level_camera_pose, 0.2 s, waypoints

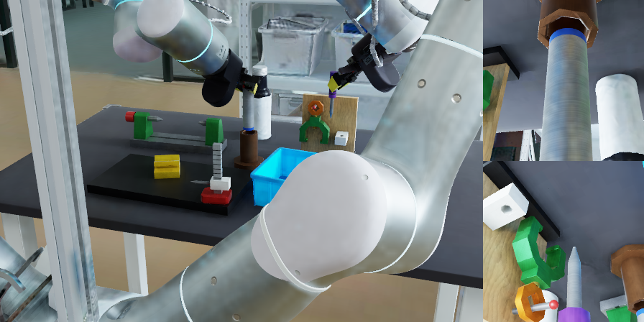R 206 342 1253, -49 69 53, -73 0 -68, 16. L 12 367 1313, 43 58 70, -85 0 52, 26. Camera 560, 0 39 92, 100 1 0
R551586563451569553427500432016 L503592578543558570415500552026

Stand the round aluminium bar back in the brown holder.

R551586563451569553427500432000 L503593578543558570415500553000
